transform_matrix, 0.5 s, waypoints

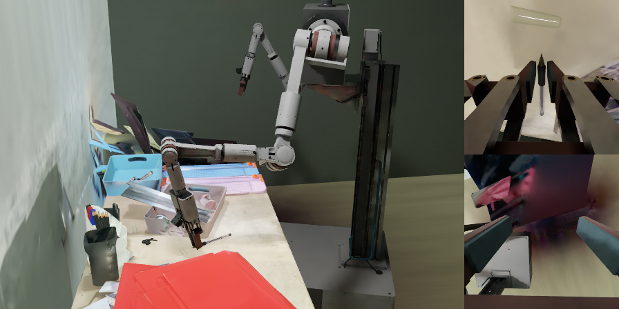R 447 -412 227, 24 0 -97, -1 -100 0, 78. L 404 709 19, -18 -18 -97, 72 -70 0, 15. Base. Camera 28 2158 857, 17 -92 -34, -98 -18 0
right matrix: 0.970 -0.006 0.245 0.447 -0.007 -1.000 0.003 -0.412 0.245 -0.005 -0.970 0.227; gripper: 0.078
left matrix: 0.674 0.716 -0.181 0.404 0.693 -0.698 -0.182 0.709 -0.257 -0.003 -0.967 0.019; gripper: 0.015
base: 0.000 0.000 0.000

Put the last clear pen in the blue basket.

left matrix: 0.673 0.715 -0.188 0.399 0.691 -0.699 -0.182 0.712 -0.261 -0.008 -0.965 0.030; gripper: 0.003
base: 0.000 0.000 -0.001
